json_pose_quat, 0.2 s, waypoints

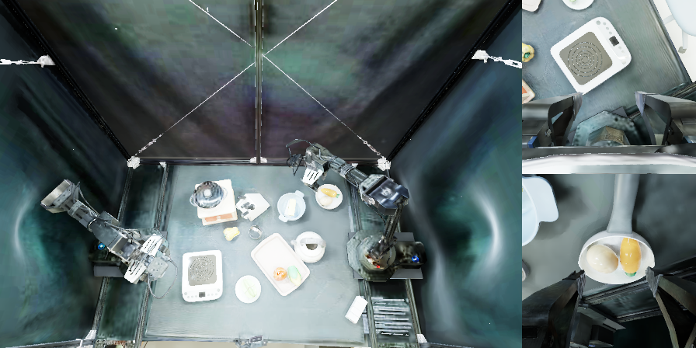R 282 -263 98, -19 -24 -95, 84 -54 -3, 61. L -85 315 225, -17 -33 -93, -89 46 0, 63. Camera -241 -15 1249, 44 0 -90, 1 -100 0
{"right": {"position": [0.282, -0.263, 0.098], "rotation": [0.061, 0.865, 0.478, -0.142], "gripper": 0.061}, "left": {"position": [-0.085, 0.315, 0.225], "rotation": [0.159, 0.509, -0.840, 0.098], "gripper": 0.063}}

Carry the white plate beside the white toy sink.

{"right": {"position": [0.290, -0.252, 0.100], "rotation": [0.070, 0.865, 0.477, -0.142], "gripper": 0.063}}
